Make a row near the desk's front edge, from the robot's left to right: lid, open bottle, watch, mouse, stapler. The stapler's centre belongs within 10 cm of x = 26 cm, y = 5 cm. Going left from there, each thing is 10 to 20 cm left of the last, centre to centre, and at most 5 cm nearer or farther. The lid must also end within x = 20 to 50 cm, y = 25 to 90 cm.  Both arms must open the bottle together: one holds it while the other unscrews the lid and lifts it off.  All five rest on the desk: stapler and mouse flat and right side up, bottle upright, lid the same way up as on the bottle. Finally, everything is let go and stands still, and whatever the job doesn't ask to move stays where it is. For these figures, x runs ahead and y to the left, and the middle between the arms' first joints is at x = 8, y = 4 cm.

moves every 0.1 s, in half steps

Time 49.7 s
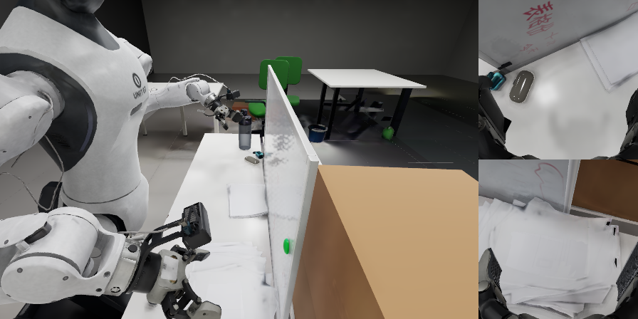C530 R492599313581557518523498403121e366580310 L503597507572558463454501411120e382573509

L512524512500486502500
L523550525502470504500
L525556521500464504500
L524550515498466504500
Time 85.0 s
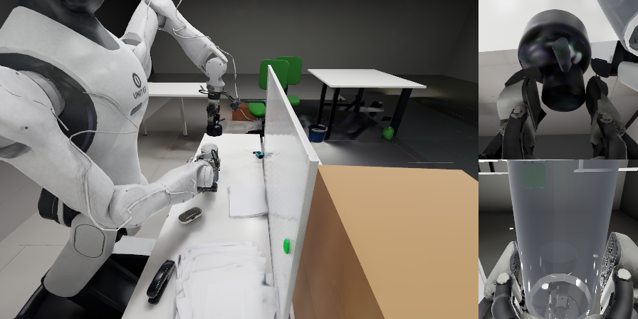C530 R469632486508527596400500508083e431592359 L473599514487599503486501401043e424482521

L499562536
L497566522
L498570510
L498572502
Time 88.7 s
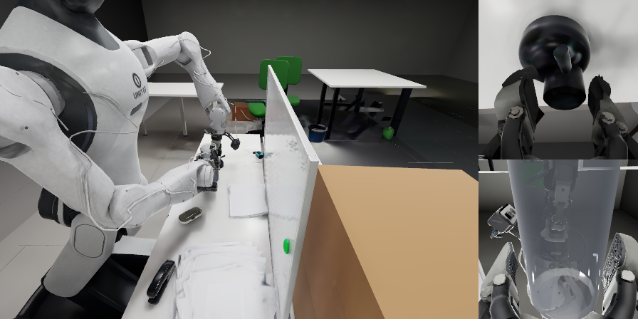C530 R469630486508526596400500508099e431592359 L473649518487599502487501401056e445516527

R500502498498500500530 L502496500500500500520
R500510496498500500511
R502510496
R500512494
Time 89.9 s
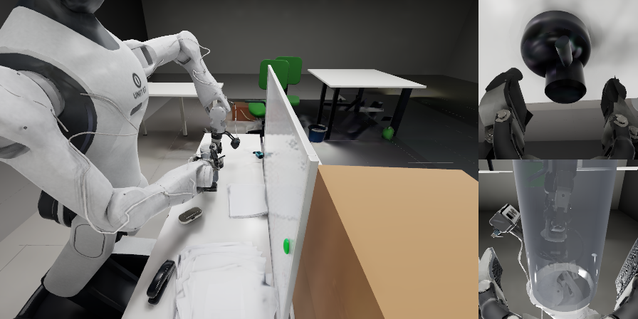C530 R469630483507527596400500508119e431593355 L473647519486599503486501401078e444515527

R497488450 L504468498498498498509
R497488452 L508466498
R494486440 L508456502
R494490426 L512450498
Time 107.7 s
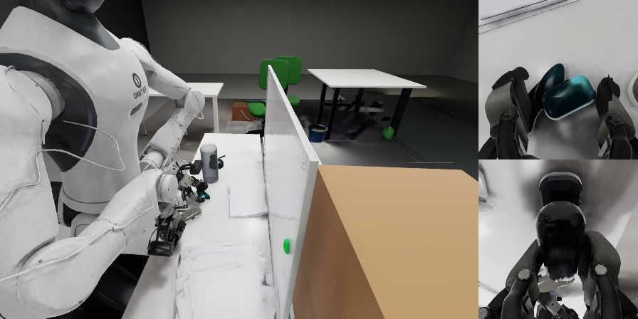C530 R446657393504598517401502512045e428583305 L467655449579560492482511402071e449567505

R500498502500498500519 L500498500500500500516
R500496506
R510464496e518482489 L512478498
R520434487e527470477 L520458499e503474522
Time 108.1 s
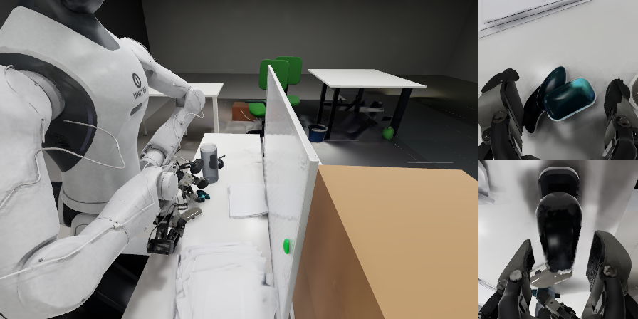C530 R446653393503598517401501511056e430582304 L468652449579560492482511402081e450565506

R537410473 L530440497e526458517
R539398469 L536430495
R528434483 L532440493
R516478494 L522460497
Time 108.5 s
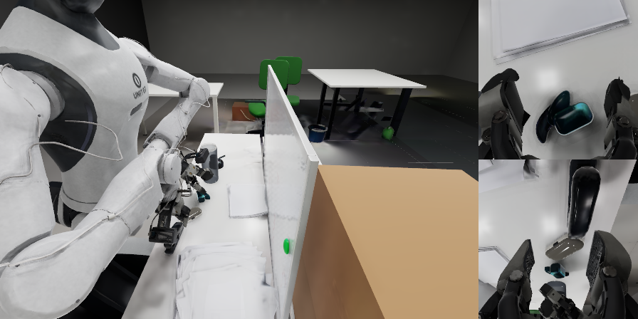C530 R452638389504598518401502512056e434576300 L474641448579560493483511402081e456557508

Re524476493 L512474500
Re530472493 L510480498
R504498496 L506484498
L506486498
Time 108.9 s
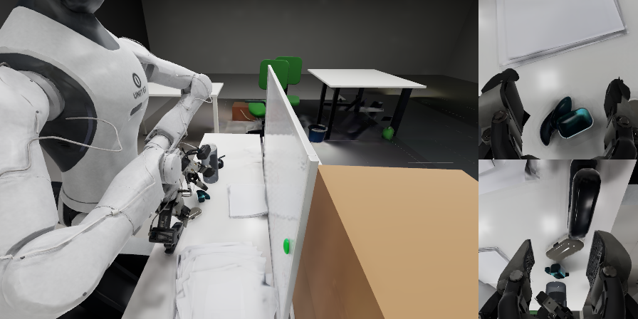C530 R452638388504598517401502512056e437573299 L476637448579560493483511402081e458553508

L506488498
Re526474497 L506488500
Re530470497 L504488500
R504500496 L502490500
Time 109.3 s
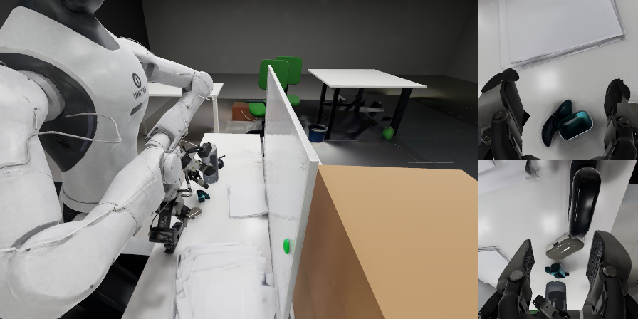C530 R452638388504598517401502511056e440570299 L477635448579560492482511402081e460551508

L502494500
hold
hold
hold
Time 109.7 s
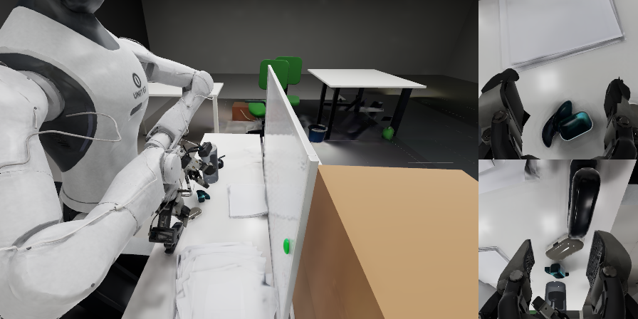C530 R452638388504598517401502511056e440570299 L477634448579560492482511402081e460551508

hold
hold
hold
hold
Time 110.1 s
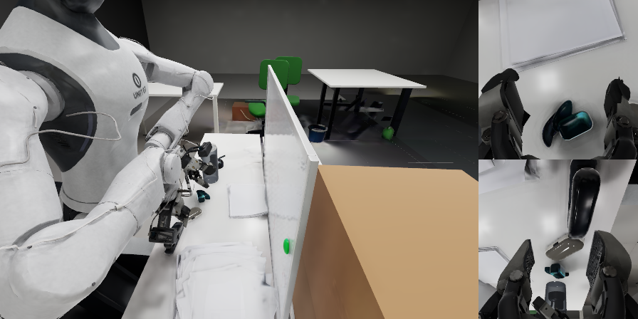C530 R452638388504598517401502511056e441569299 L477634448579560492482511402081e460551508

hold
hold
hold
hold
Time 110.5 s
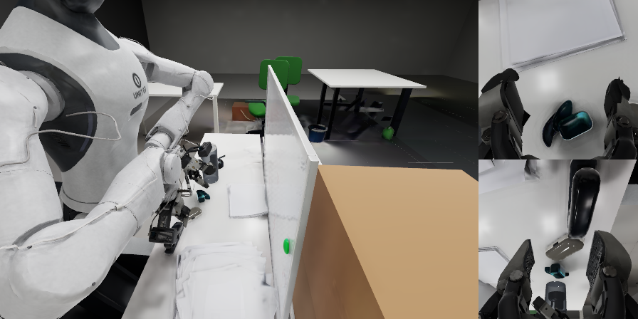C530 R452638388504598517401502511056e441569299 L477634448579560492482511402081e460551508

hold
hold
hold
hold
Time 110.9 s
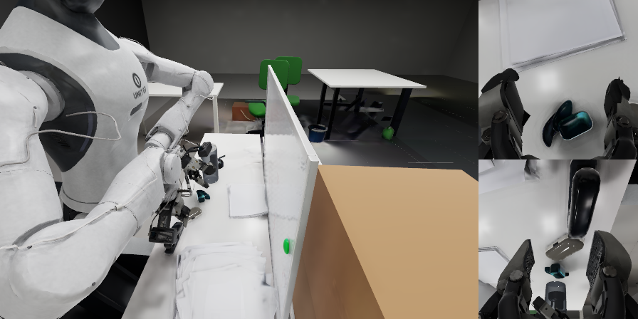C530 R452638388504598517401502511056e441569299 L477634448579560492482511402081e460551508

hold
hold
hold
hold
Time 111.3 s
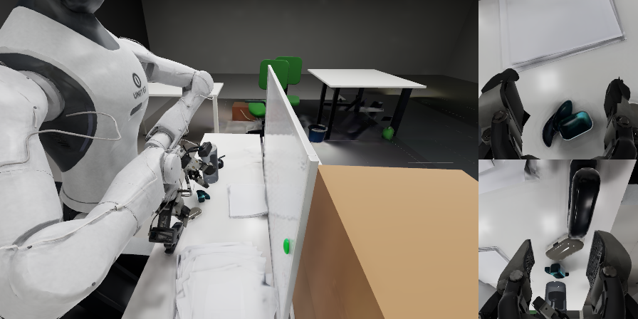C530 R452638388504598517401502511056e441569299 L477634448579560492482511402081e460551508

done
